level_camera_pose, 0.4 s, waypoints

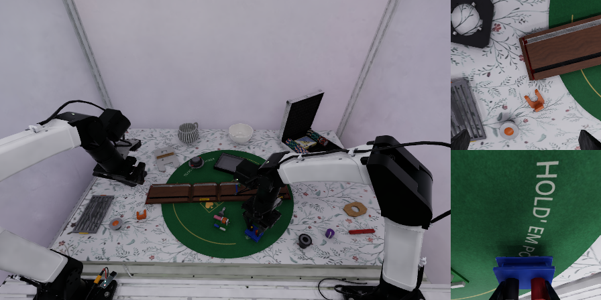R 88 615 341, -17 97 -18, 75 1 -66, 33. L -311 502 451, 6 97 22, 98 -1 -21, 94. Camera 655, 0 65 76, 100 0 0
R522654335483597482575501434033 L422626363506597522598499479094

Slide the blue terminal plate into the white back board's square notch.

R523649335482597482575501434024 L424631382499594534600502497095
